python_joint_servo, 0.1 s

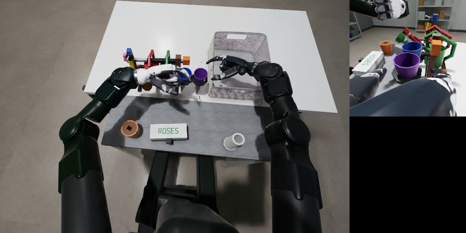R joints -80 -20 60 75 44 -10 50, 598 -33 188, -31 92 -25, 95 31 -2, 73, tips -15 65 176, -16 152 183, -23 96 122, -42 99 120, -60 102 115. L joints -58 39 -43 22 -66 -6 -49, 430 72 306, -67 -73 12, 74 -66 13, 51, tips -4 89 170, -7 156 180, 4 105 117, 24 109 118, 42 111 116. Camera 171 60 717, 36 6 -93, 13 -99 -1
right.servo_j([-1.389, -0.351, 1.054, 1.301, 0.771, -0.174, 0.875])
right.gripper.move(0.073)
right.move_thumb(-0.015, 0.065, 0.176)
right.move_index(-0.016, 0.152, 0.183)
right.move_middle(-0.023, 0.096, 0.122)
right.move_ring(-0.042, 0.099, 0.120)
right.move_little(-0.060, 0.102, 0.115)
left.servo_j([-1.012, 0.687, -0.750, 0.387, -1.154, -0.112, -0.863])
left.gripper.move(0.051)
left.move_thumb(-0.004, 0.089, 0.170)
left.move_index(-0.007, 0.156, 0.180)
left.move_middle(0.004, 0.105, 0.117)
left.move_ring(0.024, 0.109, 0.118)
left.move_little(0.042, 0.111, 0.116)

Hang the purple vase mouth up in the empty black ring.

right.servo_j([-1.389, -0.350, 1.051, 1.299, 0.773, -0.179, 0.876])
right.gripper.move(0.079)
right.move_thumb(-0.015, 0.066, 0.175)
left.servo_j([-0.898, 0.740, -0.735, 0.257, -1.157, -0.141, -0.799])
left.gripper.move(0.058)
left.move_index(-0.007, 0.155, 0.180)
